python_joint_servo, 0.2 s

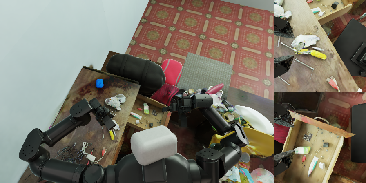R joints -33 -52 36 -104 38 -54 72, 398 -180 39, 16 29 -94, 1 95 30, 58. L joints 106 104 100 -128 -6 -1 -85, 329 243 114, -8 -6 -100, -58 82 0, 41. Camera 31 53 1198, 42 -2 -91, -6 -100 -1
right.servo_j([-0.577, -0.905, 0.630, -1.817, 0.668, -0.946, 1.253])
right.gripper.move(0.058)
left.servo_j([1.848, 1.821, 1.738, -2.232, -0.106, -0.019, -1.487])
left.gripper.move(0.041)

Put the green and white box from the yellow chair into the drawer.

finish()
